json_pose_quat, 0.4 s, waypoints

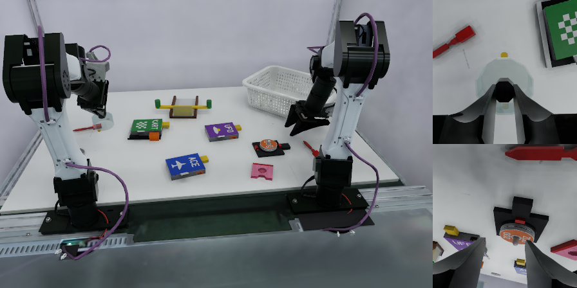R 276 -295 67, 12 19 -97, -99 -6 -13, 45. L 372 322 116, 72 -15 -67, -24 -97 -4, 22. Camera -575 52 607, 82 -9 -56, -11 -99 0
{"right": {"position": [0.276, -0.295, 0.067], "rotation": [0.112, -0.728, 0.676, 0.022], "gripper": 0.045}, "left": {"position": [0.372, 0.322, 0.116], "rotation": [0.032, 0.907, -0.117, 0.403], "gripper": 0.022}}

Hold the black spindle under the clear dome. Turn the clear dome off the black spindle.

{"right": {"gripper": 0.046}, "left": {"position": [0.375, 0.328, 0.074], "rotation": [0.047, 0.913, -0.122, 0.387], "gripper": 0.000}}
